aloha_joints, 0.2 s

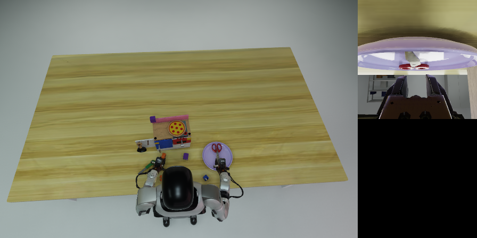R joints 20 -18 -10 4 15 7 20, 244 -258 47, 87 3 -50, -3 100 0, 23. L joints 7 15 -18 16 -7 1 -10, 273 96 16, 80 -34 -49, 38 92 -1, 19. Camera -110 -7 1299, 46 -1 -89, -4 -100 -1
[0.126, 0.268, -0.314, 0.277, -0.117, 0.018, -0.169, 0.24, 0.346, -0.321, -0.179, 0.078, 0.258, 0.125, 0.341, 0.29]

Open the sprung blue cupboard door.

[0.175, 0.292, -0.317, 0.096, -0.120, 0.146, -0.153, 0.00, 0.360, -0.312, -0.155, 0.017, 0.262, 0.143, 0.348, 0.29]
